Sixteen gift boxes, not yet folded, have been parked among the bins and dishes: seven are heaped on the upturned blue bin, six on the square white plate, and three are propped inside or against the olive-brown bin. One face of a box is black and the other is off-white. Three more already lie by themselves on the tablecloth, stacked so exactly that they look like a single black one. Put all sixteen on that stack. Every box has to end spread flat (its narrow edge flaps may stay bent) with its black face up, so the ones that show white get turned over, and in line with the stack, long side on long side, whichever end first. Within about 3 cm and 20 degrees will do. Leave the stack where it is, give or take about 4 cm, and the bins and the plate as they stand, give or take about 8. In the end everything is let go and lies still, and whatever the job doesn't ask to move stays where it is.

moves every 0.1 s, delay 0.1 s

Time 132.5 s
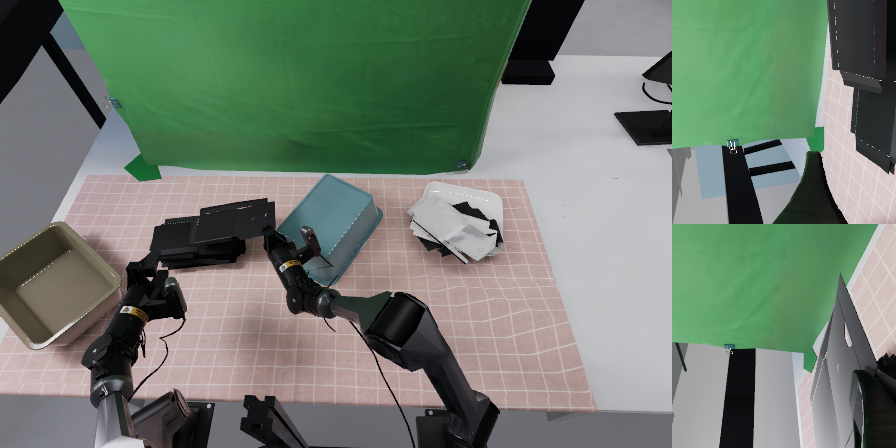C556 R458696380455516588519598492001 L409684348499527596502596473048

R439520497494499506500
R453516497495498505500
R465513496497498504500
R479508496498498502500
R487504495
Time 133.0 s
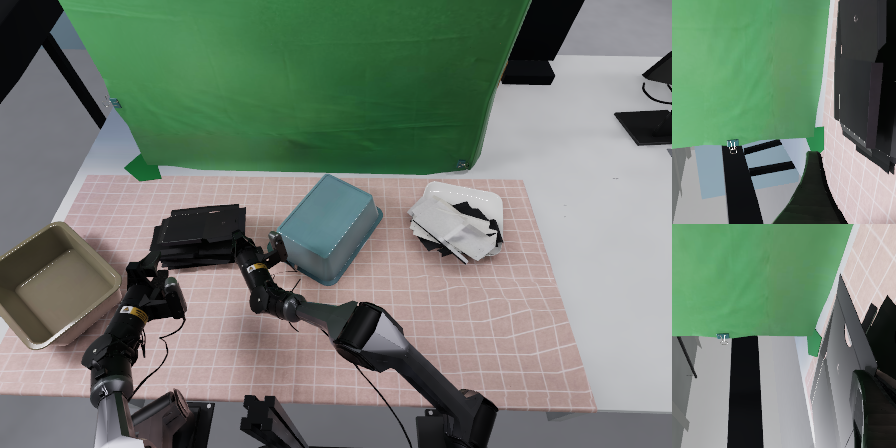C556 R439702382455516588511599487001 L409684348499527596502596473048

R490502495
R491501495
R491502494499497499500
R491503494499497499500
R493502494
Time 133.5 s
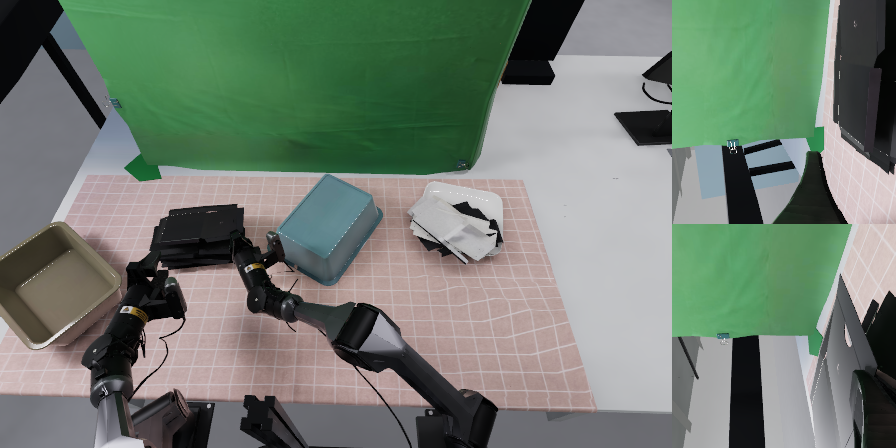C556 R438702381454516587510599487001 L409684348499527596502596473048

R495502496
R498501498
hold
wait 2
R499502501500498502500
R497506502500497503500
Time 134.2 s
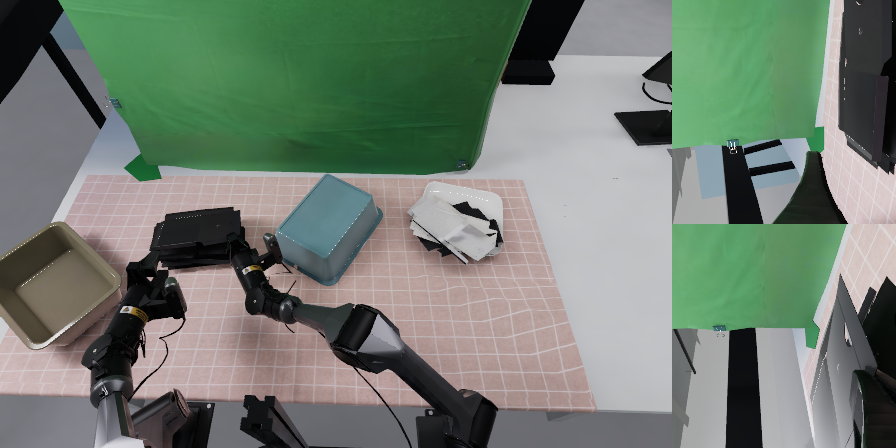C556 R436703380453517586511599487001 L409684348499527596502596473048

R496508503500495504500
R496511504500495504500
R500508505499497501530
R502504505498500499530
R504500503490500494520
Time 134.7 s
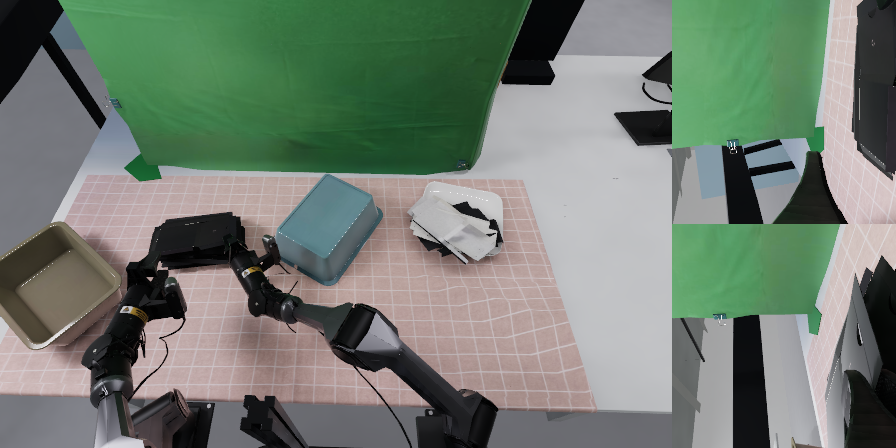C556 R434706380447516584507599486018 L409684348499527596502596473048

R505496501484500490500
R511493492481499490500
R516488485483499492500
R519486480490500495500
R521488478495500497500
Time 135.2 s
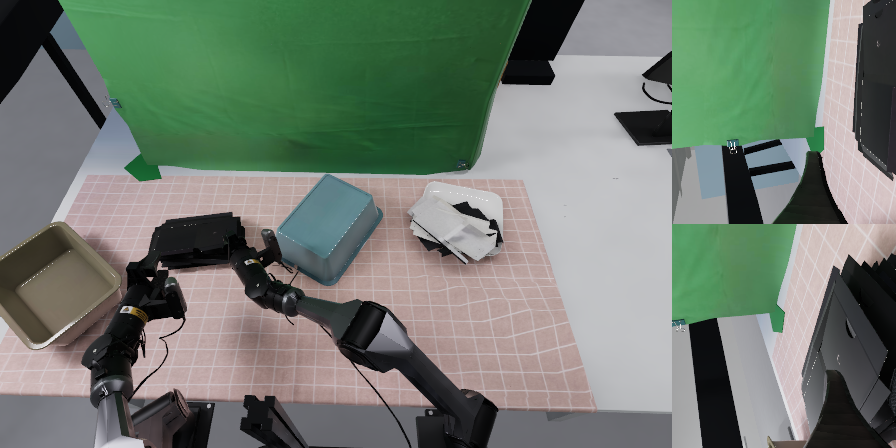C556 R437703376450539577519592466030 L409684348499527596502596473048

R521493485499501498500
R521495491501501498500
R534495496504503495500
R547494498505504493500
R561491499507505492500
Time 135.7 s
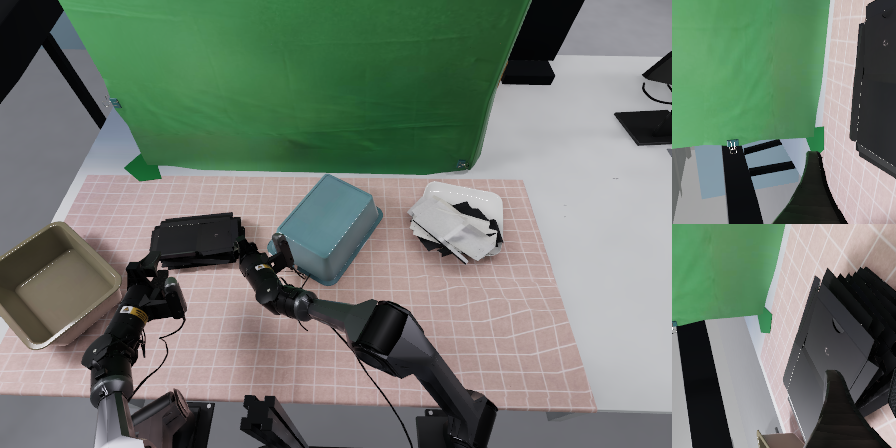C556 R445702370452542577523591465030 L409684348499527596502596473048

R568490500509505491500
R573490501510505492500
R574489501510505493500
R573490500509504495500
R573491499509504495500
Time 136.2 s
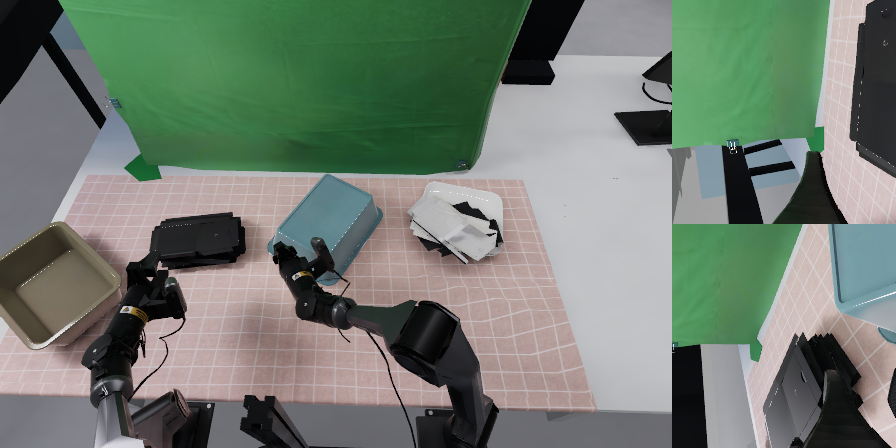C556 R475699367461539583533590473030 L409684348499527596502596473048

R572494498509504496507
R572496498508504497507
R571497498507504498509
R571498497507504499506
R571499496506505500509
